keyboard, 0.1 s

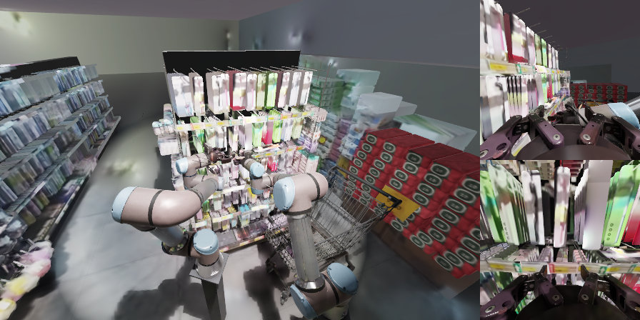R 7 695 1106, -31 32 89, 94 0 33, 76. L -57 543 939, 77 9 63, 63 6 -78, 88. Camera 1823, 0 54 84, 100 0 0

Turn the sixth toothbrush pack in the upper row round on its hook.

R> d11 r8 w3 x1 L> x1
